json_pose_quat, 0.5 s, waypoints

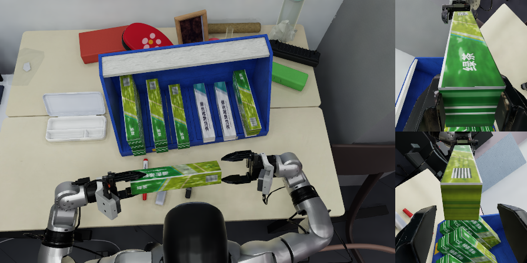R 229 -84 246, -10 99 5, 60 2 80, 60. L 196 124 266, 23 -96 -19, -61 1 -79, 34. Camera -12 6 1035, 40 -3 -91, -3 -100 1
{"right": {"position": [0.229, -0.084, 0.246], "rotation": [0.262, -0.185, -0.666, -0.674], "gripper": 0.060}, "left": {"position": [0.196, 0.124, 0.266], "rotation": [0.127, 0.326, -0.698, 0.625], "gripper": 0.034}}

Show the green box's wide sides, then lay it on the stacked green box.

{"right": {"position": [0.230, -0.085, 0.246], "rotation": [0.266, -0.192, -0.661, -0.675]}, "left": {"position": [0.197, 0.122, 0.268], "rotation": [0.125, 0.327, -0.695, 0.628], "gripper": 0.024}}
